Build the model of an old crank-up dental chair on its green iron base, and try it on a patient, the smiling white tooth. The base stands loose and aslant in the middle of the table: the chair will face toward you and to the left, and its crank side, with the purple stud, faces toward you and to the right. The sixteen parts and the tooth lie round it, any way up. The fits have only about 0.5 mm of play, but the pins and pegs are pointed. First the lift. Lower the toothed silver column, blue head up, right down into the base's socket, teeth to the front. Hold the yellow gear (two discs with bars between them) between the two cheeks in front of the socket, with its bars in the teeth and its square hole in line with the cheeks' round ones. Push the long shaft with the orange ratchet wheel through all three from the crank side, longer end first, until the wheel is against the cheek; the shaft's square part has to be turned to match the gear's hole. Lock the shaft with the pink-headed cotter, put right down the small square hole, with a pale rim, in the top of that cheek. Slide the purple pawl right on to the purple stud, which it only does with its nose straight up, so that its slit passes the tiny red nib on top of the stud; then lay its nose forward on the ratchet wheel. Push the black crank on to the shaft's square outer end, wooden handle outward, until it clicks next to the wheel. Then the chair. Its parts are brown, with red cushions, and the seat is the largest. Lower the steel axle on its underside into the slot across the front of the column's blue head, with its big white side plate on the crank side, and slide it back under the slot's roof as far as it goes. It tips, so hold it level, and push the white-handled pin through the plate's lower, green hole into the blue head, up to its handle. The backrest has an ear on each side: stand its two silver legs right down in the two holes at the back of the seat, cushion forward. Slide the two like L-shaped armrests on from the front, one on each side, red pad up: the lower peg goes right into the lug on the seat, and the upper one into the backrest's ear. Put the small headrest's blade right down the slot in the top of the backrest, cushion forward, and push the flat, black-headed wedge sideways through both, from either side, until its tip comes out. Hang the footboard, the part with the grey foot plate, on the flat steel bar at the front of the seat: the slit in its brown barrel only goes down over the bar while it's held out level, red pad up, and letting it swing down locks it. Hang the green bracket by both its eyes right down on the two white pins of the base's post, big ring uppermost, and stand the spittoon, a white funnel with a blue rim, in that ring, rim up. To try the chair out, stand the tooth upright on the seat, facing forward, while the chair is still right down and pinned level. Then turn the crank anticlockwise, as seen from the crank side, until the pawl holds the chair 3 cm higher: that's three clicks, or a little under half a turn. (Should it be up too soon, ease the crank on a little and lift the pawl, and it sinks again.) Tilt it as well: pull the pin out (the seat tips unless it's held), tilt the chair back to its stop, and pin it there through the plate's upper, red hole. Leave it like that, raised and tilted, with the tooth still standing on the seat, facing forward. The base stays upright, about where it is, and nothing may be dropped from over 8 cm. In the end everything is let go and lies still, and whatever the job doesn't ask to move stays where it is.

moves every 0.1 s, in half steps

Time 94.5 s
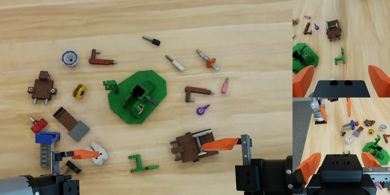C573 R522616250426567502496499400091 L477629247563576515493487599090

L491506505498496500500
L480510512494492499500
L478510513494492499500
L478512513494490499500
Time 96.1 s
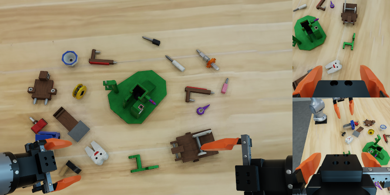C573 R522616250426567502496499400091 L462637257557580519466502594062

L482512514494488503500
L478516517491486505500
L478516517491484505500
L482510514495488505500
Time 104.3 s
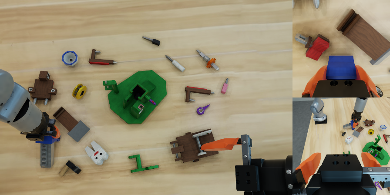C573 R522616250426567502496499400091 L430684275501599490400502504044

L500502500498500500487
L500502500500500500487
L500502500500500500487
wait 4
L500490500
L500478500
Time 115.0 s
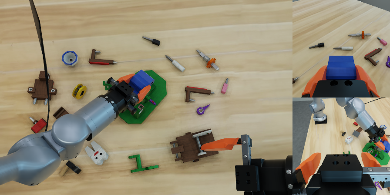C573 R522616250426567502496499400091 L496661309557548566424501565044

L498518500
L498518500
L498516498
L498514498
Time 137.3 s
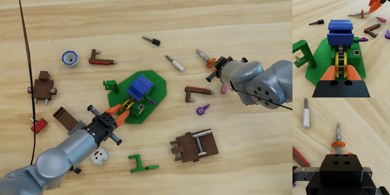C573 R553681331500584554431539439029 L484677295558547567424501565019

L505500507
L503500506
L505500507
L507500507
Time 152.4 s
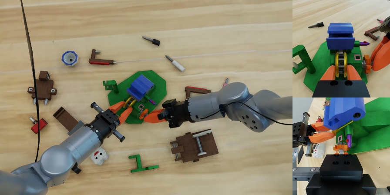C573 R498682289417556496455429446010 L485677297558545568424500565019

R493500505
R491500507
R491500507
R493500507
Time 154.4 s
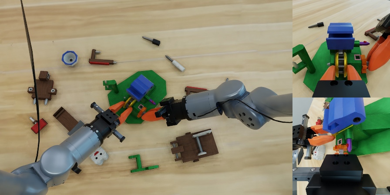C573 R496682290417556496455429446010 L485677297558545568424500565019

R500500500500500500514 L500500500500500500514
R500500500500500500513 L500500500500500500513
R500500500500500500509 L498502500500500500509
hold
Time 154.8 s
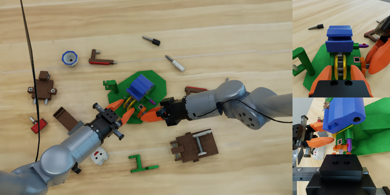C573 R496682290417556496455429446021 L486676297559544568424500565031

L496506498
L496506499
R510494501 L493500493
R520488503 L488494486
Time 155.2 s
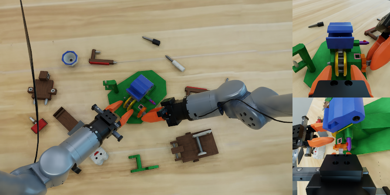C573 R498681290417556495455429446021 L485677296558545568424500565031

R524482505 L486486484
R516488504 L493488491
R514488502502500498500 L493486491
R520486501504498497500 L486484486
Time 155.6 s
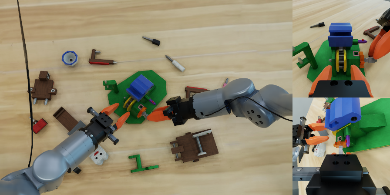C573 R501679290418557495454430445021 L482675294558545568424500565031

R521482507508498497500 L482482482
R513488508 L489488489
R507492505506498499500 L487488494498498502500
R509494505511496495500 L481486494496496503500
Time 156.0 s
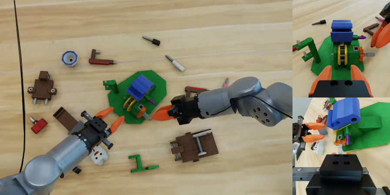C573 R504678290420559496454434441021 L479673291557548567424500565031

R509494507513496494500 L480476497498496504500
R507492505513494496500 L478476497496498503500
R506494503511494495500 L480476499498498502500
R505494505511496495509 L480476501498496502500
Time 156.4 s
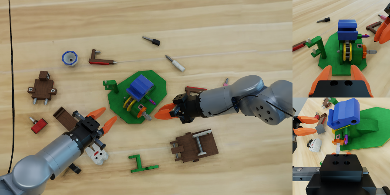C573 R506677292422563499453441434023 L474670290554552566423500563031

R506494503511496495509 L478480499496496503500
R506494503511494495505 L478476501498496502500
R504494502511494495500 L478478499498496502500
R506496503511496495500 L478480499496496503500
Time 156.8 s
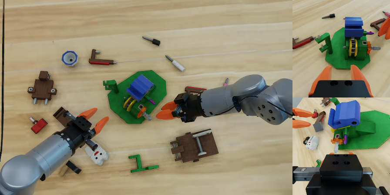C573 R508677292425566501454448428030 L469668289550557565421499561031

R506496501509494495500 L478478501496496503500
R504496501506496497500 L484478502498496502500
R505494505511496495500 L482480500498496502500
R510496503513492494500 L478482499496496501500
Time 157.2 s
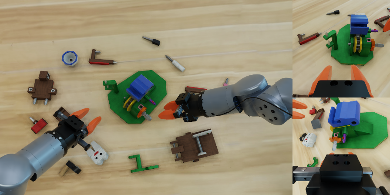C573 R509676293428569502455455423030 L464665288546561564419499559031

R508494503513492494500 L476478501496494501500
R509494505513494494500 L476478501496494501500
R507494505511492493500 L480480501498496502500
R513494508515488490500 L480480499498496500500
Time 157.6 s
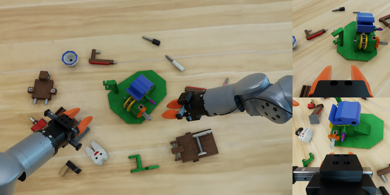C573 R512676294432573504457464417030 L459662287543564563417500556031

R521494509522486489500 L478480499498496498500
R517494508517488490500 L480482501499496496500
R519496508516488488500 L490488503
R523494511520486486500 L498494502
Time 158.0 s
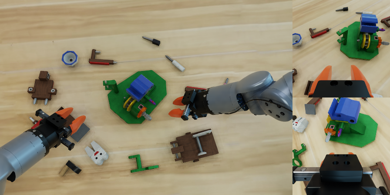C573 R517676296438578508463480409030 L456660287543565563416501555031

R519492508517488490500 L502496500
R519494508515486490500 L502496500
R523496511518484486500 L502496502
R521494513516488488500
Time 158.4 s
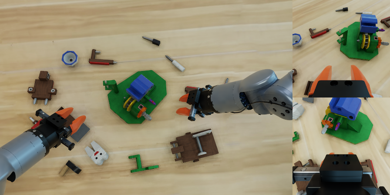C573 R521675297445583511472495404030 L456660287543565563416502555031

R521494511514488488500
R525496511516484486500
R523496511516486488500
R523496513514486488500
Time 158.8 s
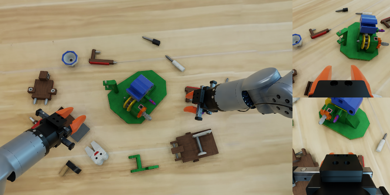C573 R526675299452587515483507402030 L456660287543564563416502555031

R525498513514484486500
R523498513514486488500
R523498511514484488500
R527496513514482486500
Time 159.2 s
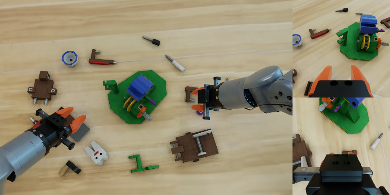C573 R531675302459590518497518402030 L456660287543564563416502555031

R525496511512486485500
R523498513512484485500
R523498511512480485500
R521500511510484487500
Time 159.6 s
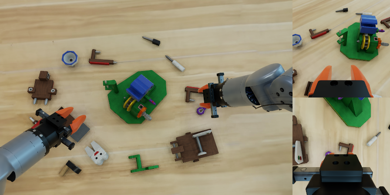C573 R536675304467592521513526404030 L456659287543564563416502555031

R523500511510484485500
R527500511510482483500
R519500510508484487500
R519502510508484485500
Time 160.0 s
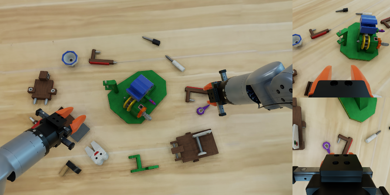C573 R541676306475594524528530409030 L456659287543564564416502555031

R525504511510480481500
R517502508508482487500
R517504508506482485500
R525506511509476479500
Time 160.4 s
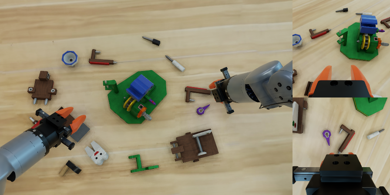C573 R546676308484595527545531416030 L456659287543564564416502555031

R513504506506484487500
R511502505504484486500
R517504508506478483500
R513504506506484487500
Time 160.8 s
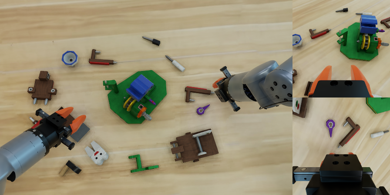C573 R549677310490595529559529425030 L456659287543564564416502555031

R512504503504484486500
R513506506504478482500
R511504505504482486500
R510504503502484486500
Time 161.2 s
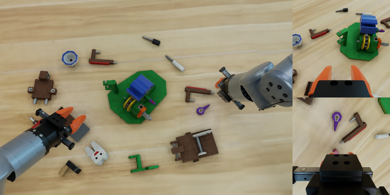C573 R552678311497595531572524434030 L456659287543564564416502555031

R511506505502480484500
R509506505502480484500
R506502503501490490500
R502502502501490492500
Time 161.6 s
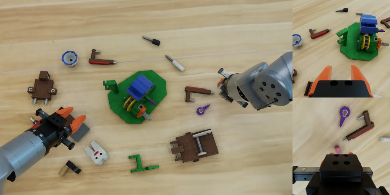C573 R554679312503595532580517443030 L456659287543564564416502555031

R505504505502484488500
R508506503500484486500
R506504503499488490500
R504504502501488490500
